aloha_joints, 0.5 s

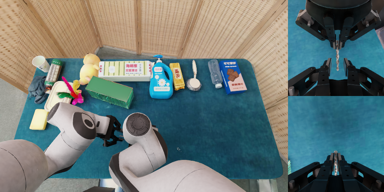R joints 27 6 14 -148 8 159 85, 345 66 103, 2 12 -99, -100 9 -1, 7. L joints -25 -3 19 -158 -58 139 95, 350 122 113, -5 -57 -82, -100 9 0, 26. Camera 239 2 871, 39 3 -92, 8 -100 0
[-0.443, -0.055, 0.334, -2.755, -1.015, 2.421, 1.653, 0.31, 0.472, 0.112, 0.249, -2.585, 0.135, 2.779, 1.478, 0.09]

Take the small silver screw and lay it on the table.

[-0.451, -0.035, 0.327, -2.752, -1.054, 2.431, 1.685, 0.00, 0.472, 0.112, 0.248, -2.585, 0.135, 2.779, 1.479, 0.00]
